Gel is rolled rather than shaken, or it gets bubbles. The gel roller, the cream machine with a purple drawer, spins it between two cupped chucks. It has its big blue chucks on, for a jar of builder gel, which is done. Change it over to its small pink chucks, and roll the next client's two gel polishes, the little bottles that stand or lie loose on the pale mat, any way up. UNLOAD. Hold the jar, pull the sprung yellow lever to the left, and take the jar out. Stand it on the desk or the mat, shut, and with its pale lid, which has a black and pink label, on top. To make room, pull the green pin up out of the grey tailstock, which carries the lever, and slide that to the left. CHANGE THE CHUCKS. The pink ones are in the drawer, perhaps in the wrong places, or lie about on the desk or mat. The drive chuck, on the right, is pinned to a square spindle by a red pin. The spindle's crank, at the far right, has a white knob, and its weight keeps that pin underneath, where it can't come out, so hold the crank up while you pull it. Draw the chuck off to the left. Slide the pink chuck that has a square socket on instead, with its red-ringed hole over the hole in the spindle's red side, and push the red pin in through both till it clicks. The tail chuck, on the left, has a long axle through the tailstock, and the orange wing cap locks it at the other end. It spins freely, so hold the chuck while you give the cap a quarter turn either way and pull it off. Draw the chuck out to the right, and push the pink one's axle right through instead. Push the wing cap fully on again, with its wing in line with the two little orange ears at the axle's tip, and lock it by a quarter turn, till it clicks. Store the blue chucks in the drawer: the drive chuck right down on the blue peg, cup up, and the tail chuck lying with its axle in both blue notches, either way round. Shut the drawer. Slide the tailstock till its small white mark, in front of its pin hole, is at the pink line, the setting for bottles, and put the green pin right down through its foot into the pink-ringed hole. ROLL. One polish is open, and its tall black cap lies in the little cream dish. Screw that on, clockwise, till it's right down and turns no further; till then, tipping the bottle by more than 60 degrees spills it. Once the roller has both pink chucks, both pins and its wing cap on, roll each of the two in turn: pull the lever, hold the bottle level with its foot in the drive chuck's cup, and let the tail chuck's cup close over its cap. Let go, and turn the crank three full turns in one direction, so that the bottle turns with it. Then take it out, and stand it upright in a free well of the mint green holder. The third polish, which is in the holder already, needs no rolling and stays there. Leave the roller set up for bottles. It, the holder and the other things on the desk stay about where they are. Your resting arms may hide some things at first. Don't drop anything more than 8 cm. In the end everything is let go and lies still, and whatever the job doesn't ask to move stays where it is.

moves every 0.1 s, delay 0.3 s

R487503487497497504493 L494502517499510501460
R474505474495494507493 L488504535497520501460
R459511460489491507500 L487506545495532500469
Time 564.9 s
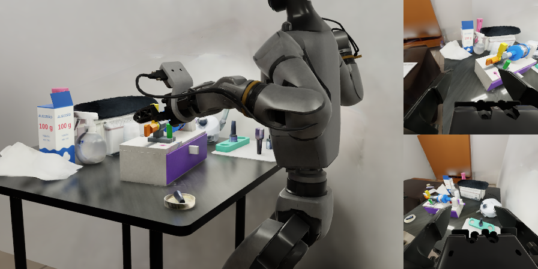C511 R546517594404525510512507599082e596538564 L475542496431530566569500572082e538530438

R452516453483491504500 L490510543493537498487
R449523450475494499500 L495509535492540497500
R448525450470497493500e521496486 L499506529492540496500
R448521443463498491500e550471496 L504505520491541495500
R445520442453504493500 L506504516491541495500
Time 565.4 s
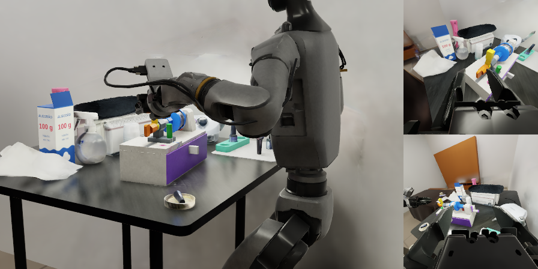C511 R527524580402518500505526596075e589542565 L470541516475534591597505525036e515528444

R449521451449510492500 L506504508492533496500
R456521463454513491500 L505505503493524496500
R464525470457516488500 L503503499495512498500
R468526470459516486500e445541491 L500499499498505500500
R473528472462515484500 L499496499
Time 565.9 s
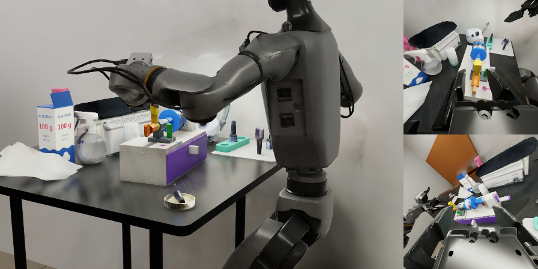C511 R508533562405531495519569570075e592538566 L472541523523542588597499475036e499525454

R475529477464516483500 L497493500
R476527481466517485500 L497492501502500503500
R476524483467518486500 L496492501502500503500
R481518487475515489500 L497493501
R486512491481512492500e478505471 L497495500
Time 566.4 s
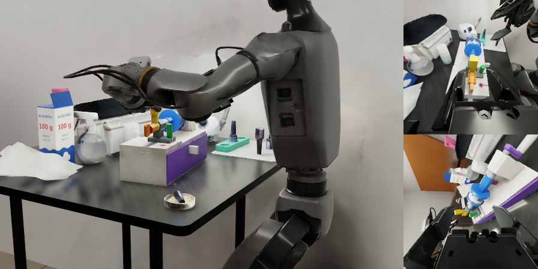C511 R494544550413548494548587510075e572549560 L473543522527544586596497471036e497525456

R493505495491506496500e489502483 L499498500
R496499498497502500500 Le499495498
R499496501 Le499495498
R498494499
R498493499
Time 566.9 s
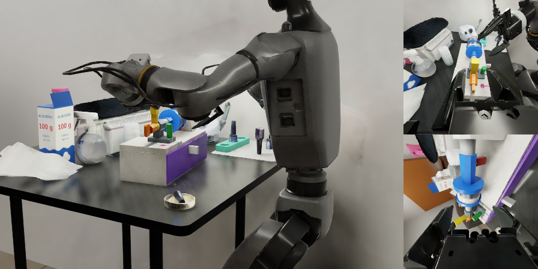C511 R489551547419559493559578480075e563553549 L472541522526544586596500471036e497524456

R498493499
R498494499
R499495499
R499496499
R500498499
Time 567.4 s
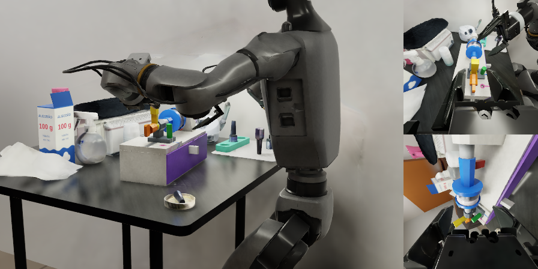C511 R489550547419558493558579480075e563553549 L472541522527543586596499471036e497524456

R500499499
hold
hold
hold
hold
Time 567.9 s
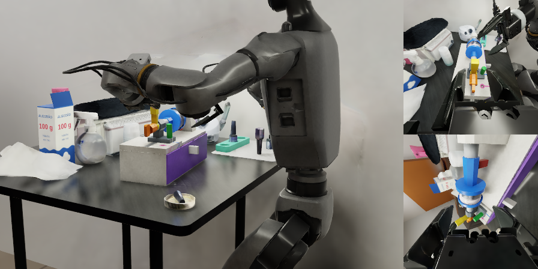C511 R488549547418557493557580480075e562553549 L472541522527543586596499471036e497524456

hold
R495504503 L501501504
R489507505499501501500 L503503509
R483512507 L505504515500501501500
R480515509498501501500 L507506518500501502500
R482513507 L505506514
R487512507e495500495 L504505511
R493506504e497500494 L502503506
R497503503 L502502503
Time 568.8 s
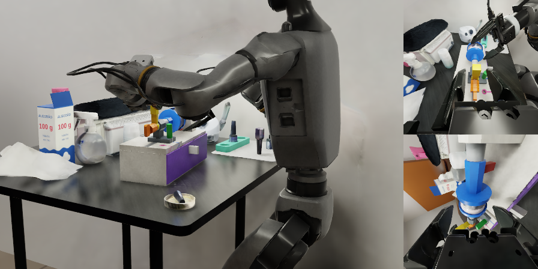C511 R482553549417555494555581479075e561552550 L474543528526543587596501471036e496525458

R500502503 L501501501
R500501502 L501501501
R500501502500501500460
R500501502500501500460
R500501502500500500460
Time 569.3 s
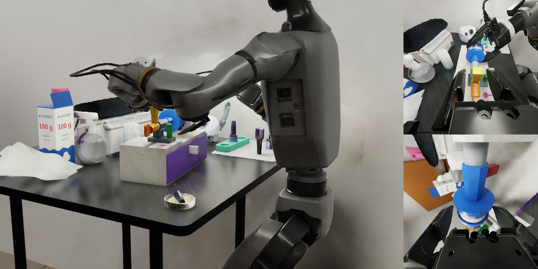C511 R480554549417555493555581478075e559552549 L474543529526543587596501471036e496526459

R499500501500500501460
R499500501500500501460
R499500501500501500460
hold
hold
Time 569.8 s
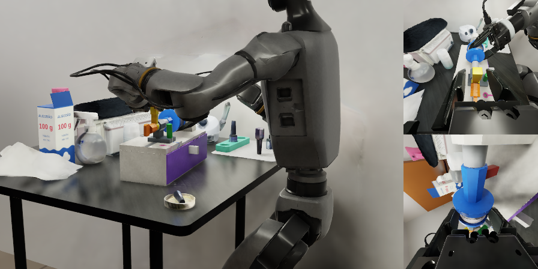C511 R480555550417555493555581479051e559552549 L474543529526544586596501471036e496526459

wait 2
L500500500500501500472
L500500500500501500472
L500500500500500500485
L499500500500499501492
L499500500500499501492
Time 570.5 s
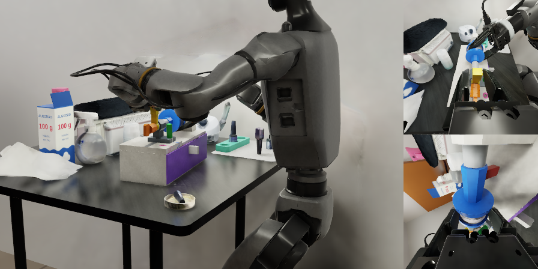C511 R480555550417555493555581479051e559552549 L474543529527544586595501470016e496526459

L499500500500499501492
L498501496
L496503493
L494504488
L492506484
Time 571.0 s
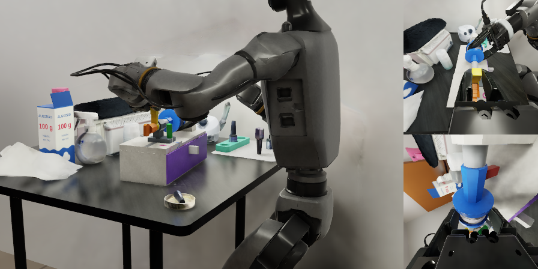C511 R480555550417555493555581478051e559552549 L474543529526544586595501470016e496526459

L492506485
L493506487
L495506490497499499490
L495506492497498499490
L496506493497498499490
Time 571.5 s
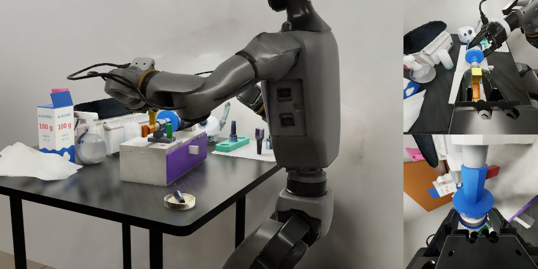C511 R480555550417555494555581478051e559552549 L473543526528541587595504468016e496526458

L496506494497498499490
L496506494497498499490
L496506494496498499490
L496506494496498499490
L496506494496498499490
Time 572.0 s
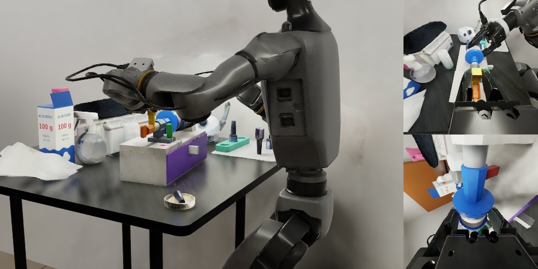C511 R480555550417555494555581478051e559552549 L473543526528541587595504468016e496526458

Re502500504 L496506494497498499490e501499498
R500500498 L496506494497498499490
R499499496e501500503 L496506494497498499490e501499498
R499499496 L497506495497498499490
R499499495e500500501 L496506495497498499490e501499498
R499500495 L496506495497498499490
R499500495 L497506495497498499490
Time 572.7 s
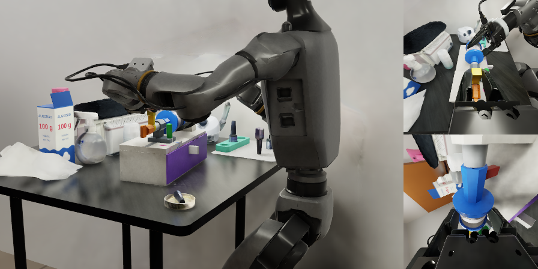C511 R480555550417555495555581478051e559552549 L473543525528541587595504468016e496526458

R499500495 L497506495496497499490
R499500495 L496506495496497499490
R499500496e500500500 L496507494496497498490e501500498
R506494494 L496507494497497498490
R506495494e503500501 L496506494497498499490e501500498
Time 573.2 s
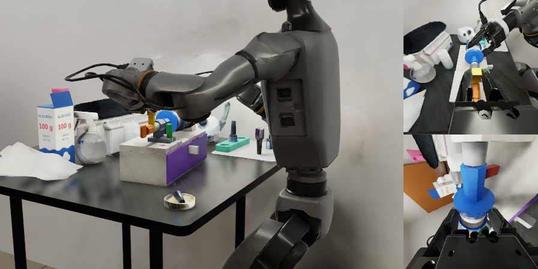C511 R480555550417555495555581478051e559552550 L473543525528541587595504468016e496526458

R511490493 L496506495497498499490
R518487491 L497506495497498499490
R515488492e507501498 L497506495497498499490e501499498
R518486492 L497506495497498499490
R517489492 L497506495497498499490
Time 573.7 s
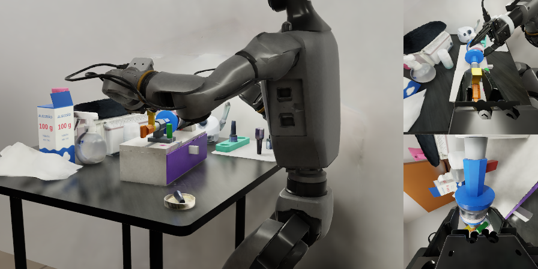C511 R484551547417555495555581478051e560552550 L473543525528541587595504468016e496526458

R516488493 L497506495497498499490
R509494495 L497506495497498499490
R505498497 L497506495497498499490
R502502498 L497506495497498499490
R502502498 L497506495497498499490
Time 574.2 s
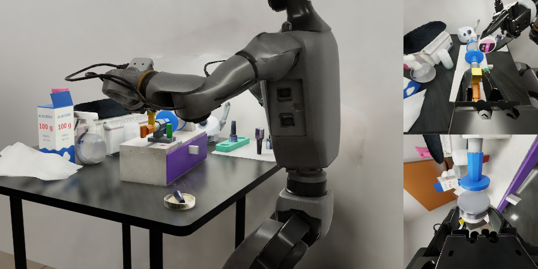C511 R489546545416554495554581479051e562553549 L473543525528541587595504468016e496526458

R501502498 L497506495497498499490
R501502498 L497506495497498499490
R501502499 L497506495497498499490
R501502499 L497506495497498499490
L497506495497498499490
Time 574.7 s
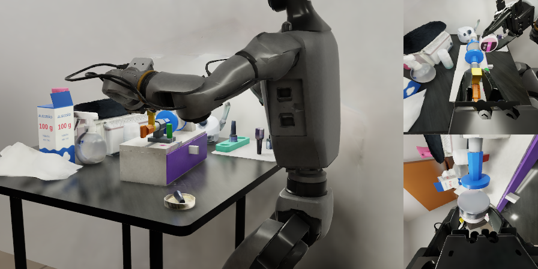C511 R489546545416555494554581478051e562553548 L473543525528541587595504468016e496526458

L497506495497498499490
L496506495497498499490
L497506495497498499490
L499505499497498499490
L500504504497498499490
L502502509497497498490
L504501511497497498490
L503500509497498499490
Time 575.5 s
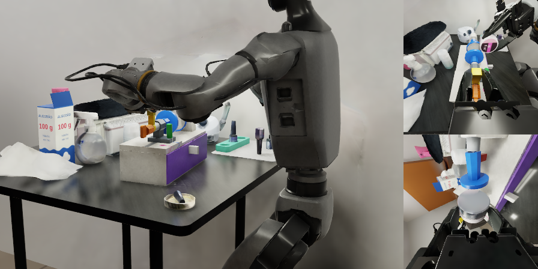C511 R490546545417555494555581478051e562553548 L473543526528541587595504468016e496526458

L504500510
R498491499505495508490 L503500509
R497482499510491516490 L503500508
R494470493515485526490 L501500505
R491461487517481532490
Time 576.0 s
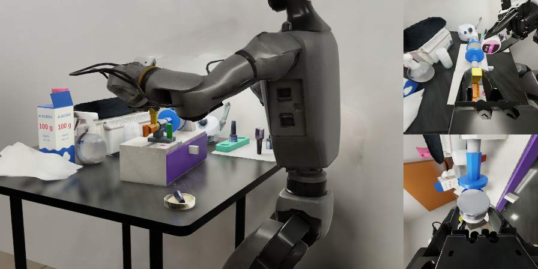C511 R490546546416554496553582480051e564553550 L474543529526545586595501470016e496525459

R487460483517480534490 L500500500500499500518
R485463482516480532490e499496515 L499500499500499500518
R476471469512478529490e481498505 L497495489500500499513
R470477458508477526490 L494489480
R472490461503482516490 L488483474511495502538
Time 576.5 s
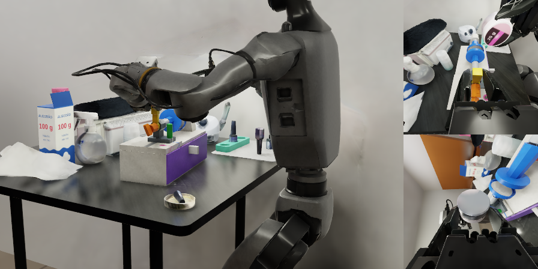C511 R486532540403515479513599511051e567551557 L474543530525544586596502471032e496526459

R478501468499488507490 L486479475522490504538
R488503484498495502490 L488474478531486509523
R494501494e494502489 L488468481535483513505
R498499501e498502490 L500466484536484518500
R498498504 L511465487536486521500
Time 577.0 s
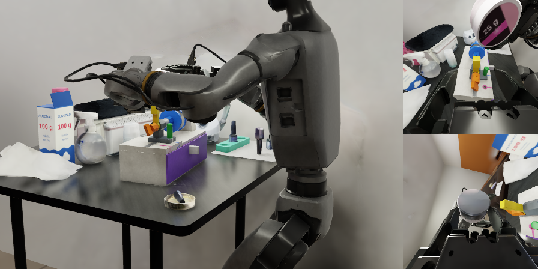C511 R476527525411493455486598514051e558550557 L470540520515529594598508482070e502528453

R497500507 L520470491528491521500
R498499505 L524477495520496519500
R498498503 L518487499510499512500
R499498502e499501494 L510494500504500506500
Re499501494 L504499500
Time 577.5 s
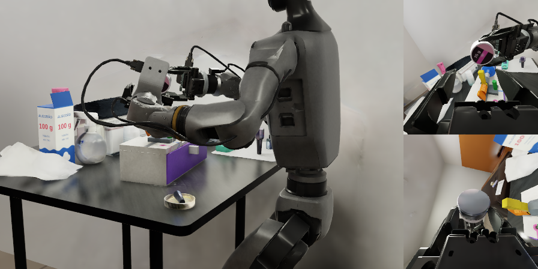C511 R476527524411493455485598514051e557551554 L474530515495486599593534510070e515536447

L503501500
R500503500 L503502500
L503502500
L502501500
hold
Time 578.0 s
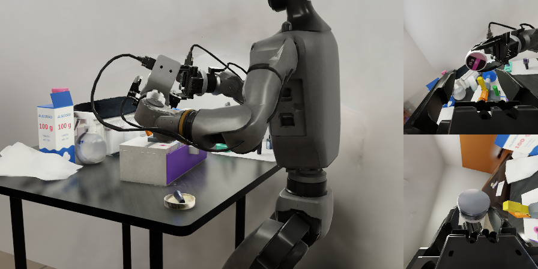C511 R475526525411492456484598515051e557551553 L476528515495482598591539512070e517538447

hold
hold
hold
hold
hold
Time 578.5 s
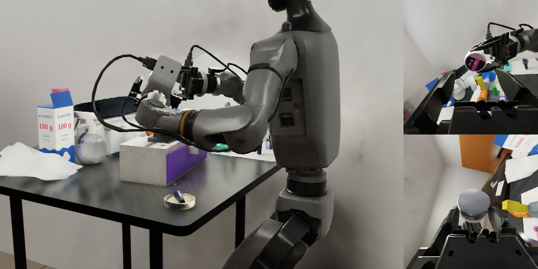C511 R475527525411493456485598514051e557551553 L477528515495482598591539511070e517538448

L500500505500501500500
L500499511501503500500
L500498517501504500500
L499500519500504499500
L499501521499505499500
L499501521500505499500
L499501517499504499500
L499502513499503499500
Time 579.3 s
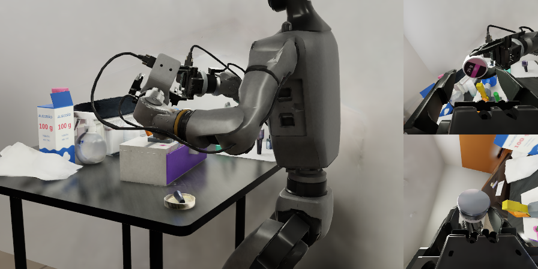C511 R475527525411493456485598514051e557551553 L477527522502479598591540507070e513540451

L499502508
L499502504
L500502501
hold
L500500501499500501460
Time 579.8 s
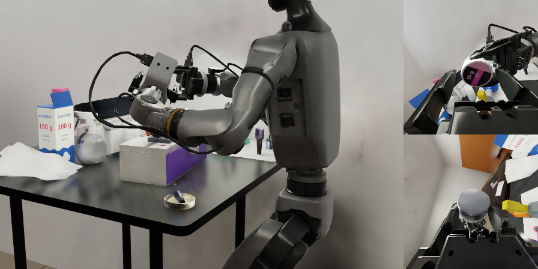C511 R475527525411493456485598514051e557551553 L477527527505479598592539504070e510541455

L500500501499500500460
L500500501500500500460
L500499500500500500460
L500499500500500500460
L500499500500500500460
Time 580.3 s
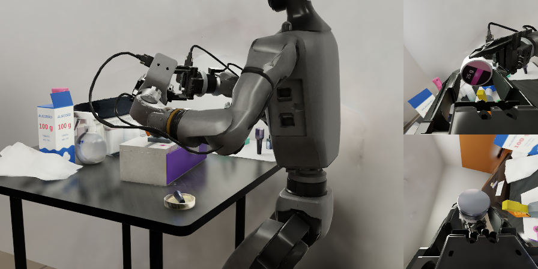C511 R475527525411493456485598514051e557551553 L477527527505480598592539503052e510541455

hold
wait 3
R500499500500500500520
R500499500500500500520
R500500500500500500516
hold
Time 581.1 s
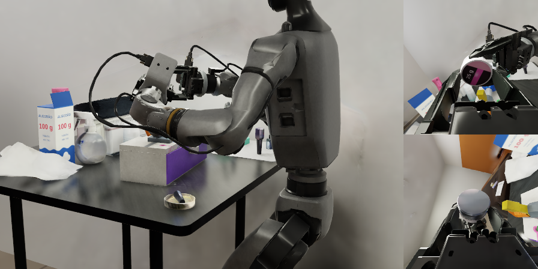C511 R475527525411493456485598514053e557551553 L477527527505480598592539503052e510541455

hold
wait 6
R511500505
R522501511
R528500512507494505500
R527498510514487510500
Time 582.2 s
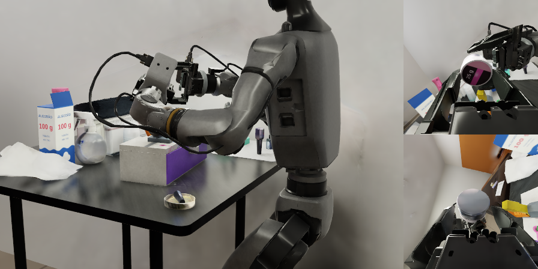C511 R477527526410493456485598515069e559551556 L477527527505480598592539503052e510540455

R518497505519482513461 L498504495490499499490
R510496502520480514461e489487526 L496508489480498498490
R504500501523478515475e480483524 L493514483470495496490
R503506504527477515494 L491518480466494494490
R503510505529475515500 L489522477463493494490
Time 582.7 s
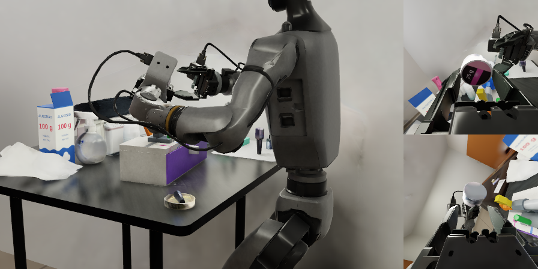C511 R486526528425491435463587532034e561546567 L476529524504496600592539498052e509533451

R503510505529475515500 L487525475463493493490
R503513504528474514500 L486530473462493493490
R503513505528474515500 L485534472462492493490
R502514507528473515500 L485541469460492492490
R502514508528473516500 L484547466458491492490
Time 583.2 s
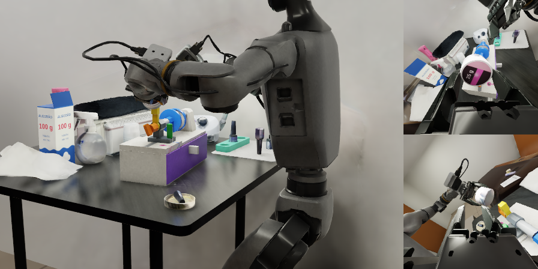C511 R488528527455507411430558541031e550535576 L473537515499546589595529486052e507518445

R502515510527473516500 L482553462457490492490
R502516510527472516500 L481557459456489492490
R502516511527472517500 L480560457456490492490
R503516511526471517500 L479559456456490493490
R503517512526471517500 L481554460463492495490
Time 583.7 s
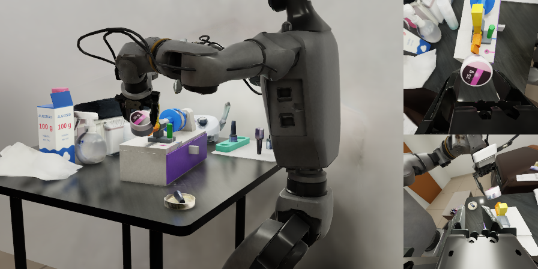C511 R490534529495542409403520515031e538521578 L467555503502590544598507481051e498514453

R502518512525470518500 L483548465470493498490
R502519513524470519500 L489536476482495500490
R503520513524469519500 L492526486491497501490
R504522513523469519500 L493516492497498502490
R504523512522469520500 L495513495498498502490
